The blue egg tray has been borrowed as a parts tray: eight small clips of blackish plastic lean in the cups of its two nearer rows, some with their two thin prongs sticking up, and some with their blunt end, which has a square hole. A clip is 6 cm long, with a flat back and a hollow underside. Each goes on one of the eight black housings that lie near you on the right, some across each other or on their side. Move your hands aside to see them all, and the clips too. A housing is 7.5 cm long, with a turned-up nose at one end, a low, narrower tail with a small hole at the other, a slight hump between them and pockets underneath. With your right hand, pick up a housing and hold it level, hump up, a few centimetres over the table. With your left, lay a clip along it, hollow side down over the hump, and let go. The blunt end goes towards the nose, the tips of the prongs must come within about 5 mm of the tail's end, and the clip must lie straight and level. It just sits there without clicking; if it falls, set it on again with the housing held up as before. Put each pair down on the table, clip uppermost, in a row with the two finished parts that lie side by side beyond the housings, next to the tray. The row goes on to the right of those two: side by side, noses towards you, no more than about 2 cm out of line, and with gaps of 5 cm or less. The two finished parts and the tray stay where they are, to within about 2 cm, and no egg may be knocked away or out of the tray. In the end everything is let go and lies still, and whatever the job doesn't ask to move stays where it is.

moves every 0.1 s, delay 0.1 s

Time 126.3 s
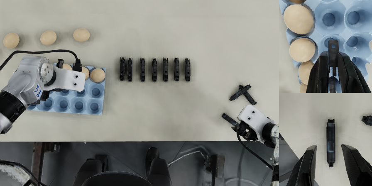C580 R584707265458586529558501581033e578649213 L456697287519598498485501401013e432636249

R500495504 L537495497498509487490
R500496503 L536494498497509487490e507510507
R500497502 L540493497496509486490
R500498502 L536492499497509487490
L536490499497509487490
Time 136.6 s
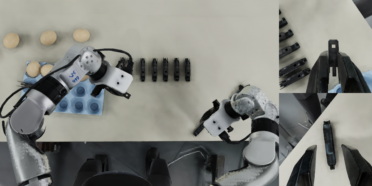C580 R557708263455583468442500582033e571648238 L497693283556576467452497412013e449647259

R495499500499523504500
R496500499499523504500
R495500499499523504500e507488487
R495499500499523504500
R496500499498523503500
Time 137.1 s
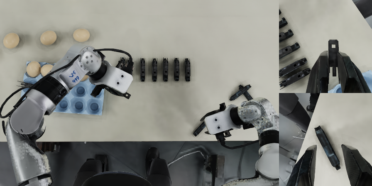C580 R557707263443581486474499597033e574643231 L497693283556576467452497412013e449647259

R495500499499524504500
R495500500499524504500
R495500499499523504500
R496500500500523504500
R497500499500523504500
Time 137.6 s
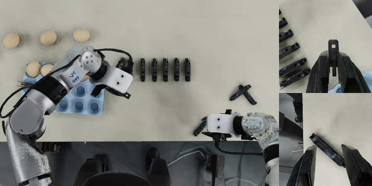C580 R557706263438578507510499599033e576638224 L497693283556576467452497412013e449647259

R496500499500523504500
R496500499500523504500
R496499499501523504500
R497500499501523503500
R497500498501523503500
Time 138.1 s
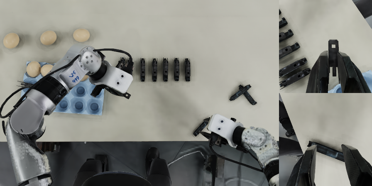C580 R558706262440575529542498591033e577635219 L497693283556576467452497412013e449647259

R497500498501523503500
R496500498501523503500
R496500498501523503500
R497500497501523503500
R497500496502523503500
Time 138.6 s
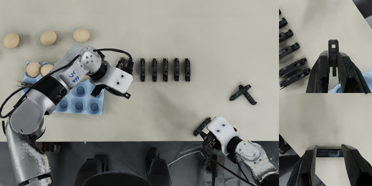C580 R558705261454571553574498567033e576631213 L497693283556576467452497412013e449647259

R497500496502523503500
R496499497502523503500
R497499497502523503500
R497499497502523502500
R497499496503523502500
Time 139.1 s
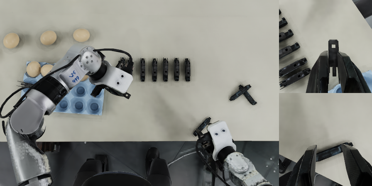C580 R558705260475568569593497536033e576631212 L497693283556576467452497412013e449647259

R496499496503523502500
R496499496503523502500
R496498496503523502500
R497498496503523502500
R497497496503522501500
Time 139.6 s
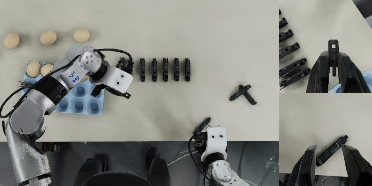C580 R558705259499564576600497504033e577635215 L497693283556576467452497412013e449647259

R497496496503522501500
R497496496503522501500
R497496496504523501500
R497495497505523500500e497533508
R497494497505523500500e495534505
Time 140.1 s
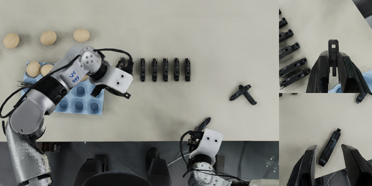C580 R557706256529562573594496465033e576649218 L497693283556576467452497412013e449647259

R498491500506523499500
R497490503506522499500
R501488508508521497500
R507480522513520494500
R511484517510513492500
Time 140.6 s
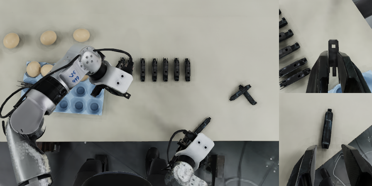C580 R552708253551562560576500435033e570669203 L497693283556576467452497412013e449647259

R512492508506507492500
R508497502503502494500e486508487
R502499499502502498500e487507487
R502496500
R501494501
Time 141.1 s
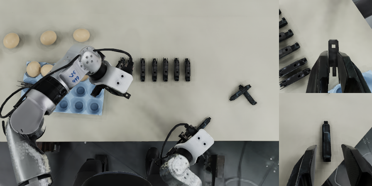C580 R556707254559556557571496430033e560678196 L497693283556576467452497412013e449647259

R499495500
R499496500
R499496499
R499496499
R499498499
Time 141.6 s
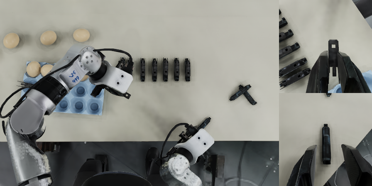C580 R556706255560555558571497430033e560678196 L497693283556576467452497412013e449647259

hold
hold
hold
hold
R499504500500499501494
R498507500500499501494
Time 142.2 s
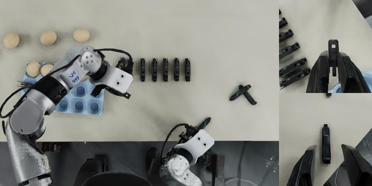C580 R555706255559555559572498430031e559679195 L497693283556576467452497412013e449647259

R498513500
R498516499e484507489
R500516499e482507487
R503513500
R503507503
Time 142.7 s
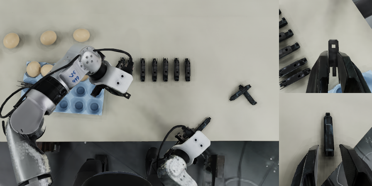C580 R554712254558556559572498430028e555680192 L497693283556576467452497412013e449647259

R501504502
R501502500
Re494502497
R501502500500500500473e494502497
R501501500499500499473
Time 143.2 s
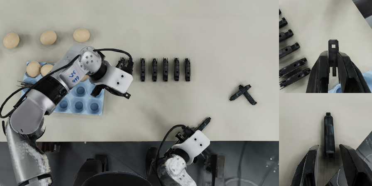C580 R555713255559555559572499430014e554681191 L497693283556576467452497412013e449647259

R500501500499500499487
R500502499499500500488
R500502499499500500488
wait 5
R499497499
R499493500
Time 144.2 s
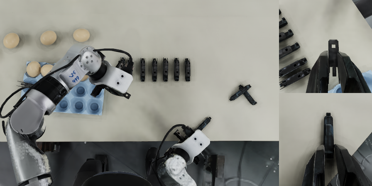C580 R555713255559555559572497431013e553681191 L497693283556576467452497412013e449647259

R494489502500495501490
R490486505501490501490
R484488509502484501490e505496498
R478492510501480501490e506495499
R477494511501478501490
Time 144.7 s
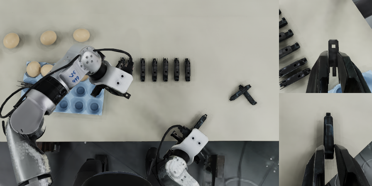C580 R550710256548556567583497444013e556679192 L497693283556576467452497412013e449647259

R477494512502477501490 Le501494501
R474495512502477502490 Le502494501
R474495512501477502490
R474495511501477502490
R474495511501477502490
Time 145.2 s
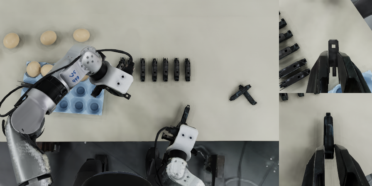C580 R542709262522556580597496476013e562676195 L497693282555577467451497413013e449645259

R474495510501477502490
R474495510501477501490
R474495510501477501490
R475495510500477502490
R476496509500477501490
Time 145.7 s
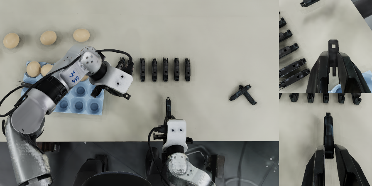C580 R533707267495555583600497508013e567673201 L497694282555576466452497413013e449645259

R476496509500477501490
R476496510500478501490
R477497509500478501490
R478497508500478501490
R478496509500477501490
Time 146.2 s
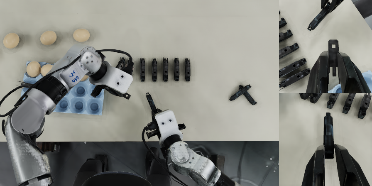C580 R522707272466556576591498542013e570671211 L497694282555576467452497413013e449645259

R478496510500477501490
R478496510500478500490
R480496510501478500490
R480496510501478500490
R480496510501479500490 L497503496499501499490
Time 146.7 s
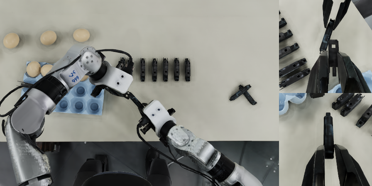C580 R511706277439556556567500574013e569669222 L497693282555576467452497413013e449645259

R481495510502480500490 L493505492499501498490
R489496508502487500490 L494505492
R494495507502493501490 L497508489498501498490
R496493507502496502490 L499509489497501498490
R495490508503497502490 L498510489497501498490e496501498
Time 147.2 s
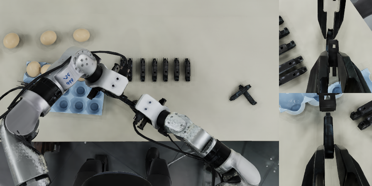C580 R506707278430557542552501585013e568669229 L494695281557575467452497412013e446646258

R496490509504497501490 L498508491498501498490
R496490509504497501490 L498508491
R497491508503498501490 L499505493
R498491508503500502490 L501506493
R498491507503500502490 L503508494498501499490
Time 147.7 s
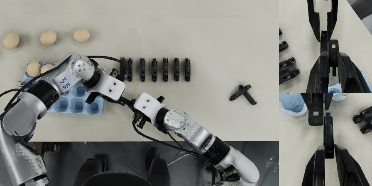C580 R505707279428557539549501587013e567669230 L494698278558573465452497413013e445646257

R499490507504500502490 L503508494
R499491507504500501490 L502505495
R499492507503501501490 L501503497
R500494505 L500503497
R500497502 L500503498
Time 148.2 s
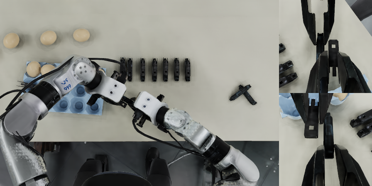C580 R504705281428556541549499587013e567668230 L494699277559573464451497413013e445647257

L500503497
L500503497
L500502497
hold
hold
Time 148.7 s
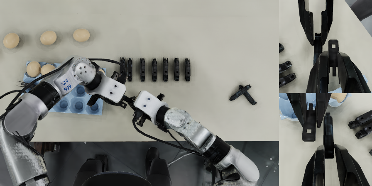C580 R504705281428555541549499587013e567668231 L494699276559572464451496413013e445647257

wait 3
L502500504
L504501507
L505501512
L505501514499499499490
L504500512
L502500510
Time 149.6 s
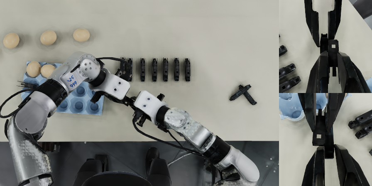C580 R504705281428555541549499587013e567668231 L497701279558572462450495414013e450650258

L501501508
L501503506
L500503504
L500503503
L500504501
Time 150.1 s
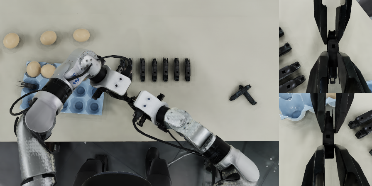C580 R504705281428555541549499587013e567668231 L497702281559572463450495413013e453652259

L500503501
L499503501
L499502501
hold
hold
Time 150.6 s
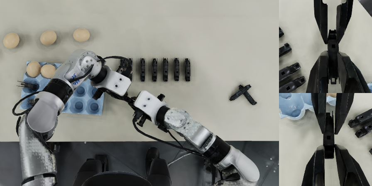C580 R505705281428556541549499587013e567668231 L498703281559571463450496413013e454653259

hold
hold
hold
L500501500500499500522
L499501500500499501522
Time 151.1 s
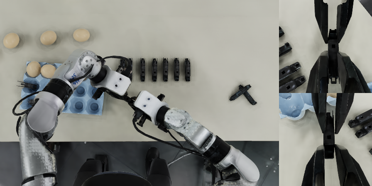C580 R504705281428555542549499587013e567668231 L497703281559571463451496413018e454653259

L500500500500500500516
R501502499
L501498501
hold
hold
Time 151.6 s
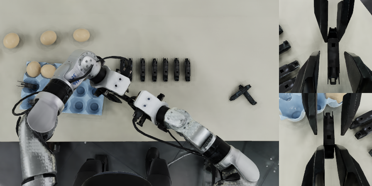C580 R504705281428555542549499587013e567668231 L497704281559572463451495413033e453653259

hold
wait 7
L499493501
L497487501
L489482502500498502496
L482480503501497504500
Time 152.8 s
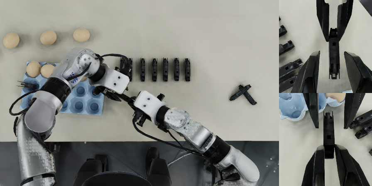C580 R504705281428555541549499587013e567668231 L496701282559572464451497413033e452651259

L471487503503495508500
L464497501505493511500
L464504500505493511500
R504500502500502500490 L464506500505493512500
R507500503500504500490 L463505501505493513500
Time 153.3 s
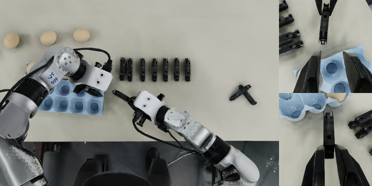C580 R504705281428555542549499587013e567668230 L480696284551582476460497408030e440642255

R510500504500505500490 L462505502505493513500
R517500507500509500490 L461505502504493513500
R523500510500512500490 L460505503504492513500
R524499510500513501490 L461504503504492513500
R525498511500515501490 L460505503504492513500
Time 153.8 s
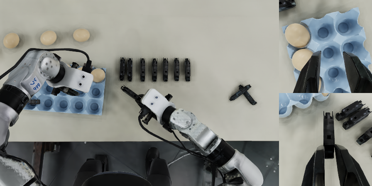C580 R512705283434556551560499580013e569667227 L463696286537592488472498404030e434637250

R528498512500516501490 L458505503504492514500
R528498513501515500490 L459505503504492513500
R529498513501516500490 L459504503503492514500
R530499513500517500490 L458504504503491514500
R530500512500516500490 L458504504503491514500
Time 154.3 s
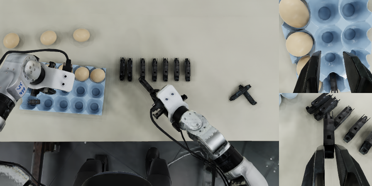C580 R523705287446556563576499565013e571666223 L447697287521598496482500402030e430635247

R532500514500517500490 L456505504503491514500
R535500514500518500490 L455505504502491515500e495506495
R531500512500516500490 L461505503502492513500e496507497
R534500513500518500490 L472507502502494509500
R538499515500520500490 L482509502501496506500
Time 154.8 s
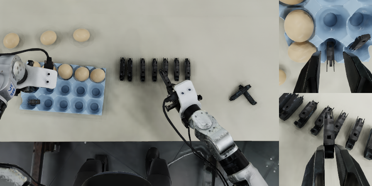C580 R537705291464556575590500543013e572666220 L430698289502600501493501400030e428637245

R529500511500515500490 L488509500500497504500
R531500511500516500490 L492506500500498503500
R535501512500519500490 L494504499
R530501510500516500490 L495503498
R528503509500514500490 L496503498
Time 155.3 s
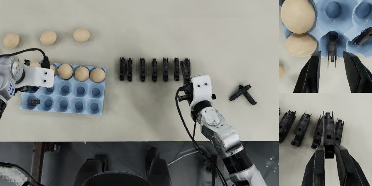C580 R550705296484556582598500519013e572667219 L429700290500600502495502400030e429637246

R527504508500513500490 L496503498
R525504508500513500490 L497503498
R518507506500509500490 L498502499
R513510504500506499490
R511511503501504499490
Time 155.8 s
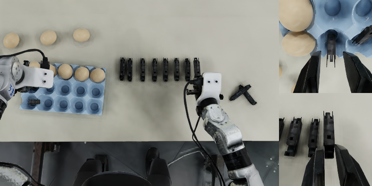C580 R557708298495556582600502504013e571669220 L428701289498600502496502400030e428638246

R508510502501503498490
R506508502
R504509500
R504509500
R503508500
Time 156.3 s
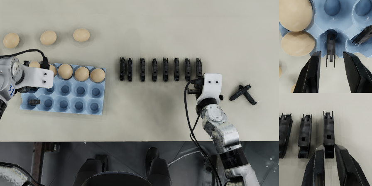C580 R558712298498556583600501502013e569671220 L428701289498600502496501400030e428638246

R503506500
R502504500
R502502499
R502502499
R502502499
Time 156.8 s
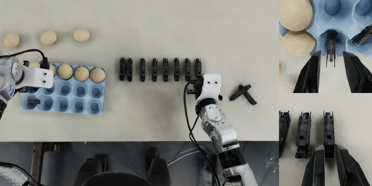C580 R558713299498555583600501501013e569672220 L427701289498600502496501400030e428638246

R502502499
R502502499
R502502499
R502502499
R501502499
R501501499
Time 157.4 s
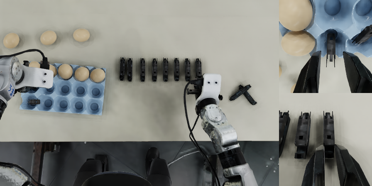C580 R559713299498555583600500502013e569671220 L427701289498600502496501400030e428638246

R501501498
R500501498
R500501499
hold
R500501499499500500515 L499503500501501499490
R500501499499500500515 L498506501501502499490
R500501499499500500511 L497510502501503499495
L496512503502504500500
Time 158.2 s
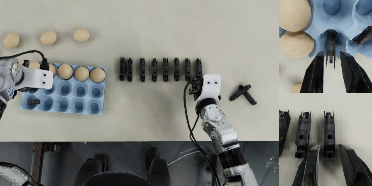C580 R559713299498555583600500502026e569671220 L427703289499600502495502400021e428639246

R501497498 L498511502502503500500
R501493496 L499510502
R500484492500499501500 L500509501
R499476491500498501500 L500508501
R499474493498494501507 L500505500
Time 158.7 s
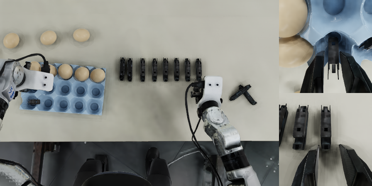C580 R560711294499559581600498503027e571668219 L426708290499600504492504400021e429641247

R499478494495490502507 L500504500
R501487494490487501500 L499502499
R500491496488485501500
R503495496487484499500 L499500499500500500479
R505500492485484498500 L499500499500500500479
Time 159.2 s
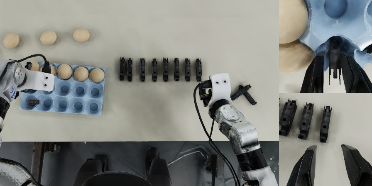C580 R562706292487570570598499520033e575659220 L426709290498600504492504400017e429642247

R507500492486484496500 L499500499500500500488
R508500491486484495500 L500500499500500500488
R509501491486484494500 L500500500500500500488
R510501491486484493500
R510501491486484492500 L500495500
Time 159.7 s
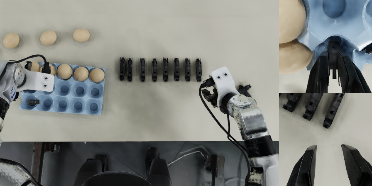C580 R564705288475586545589502546033e575652228 L426709290498600504492504400013e429641247

R511501491487484491500 L500491500
R512501492488483490500 L503481500500501499490
R511501493489482490500 L506475499499501498490
R510500496491480491500 L519476496499501493490
R510500497493480492500 L532480492498502489490
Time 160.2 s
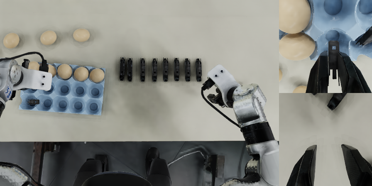C580 R568705285478595521574502567033e573648234 L427701289501600504491504400013e428639245

R508500499496485494500 L529488493498502490490
R506498501497487495500 L532492493498502489490
R504497502498486495500 L537493492498502487490
R505496502498485495500 L544492491498502484490
R506497502498484494500 L545492490498502483490
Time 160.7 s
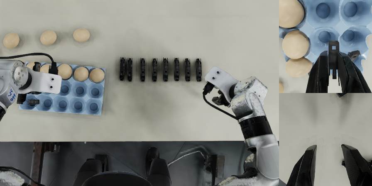C580 R571706284483598509559502581033e571647237 L441699285518598499489501401013e426636243

R506496502498484494500 L546491490498502483490
R506497502498484494500 L546491490498502483490
R506497502498484494500 L546492489498502484490e499506500
R506496502499484494500 L545492489498502484490e499508501
R506496502499484493500 L546491490498502483490
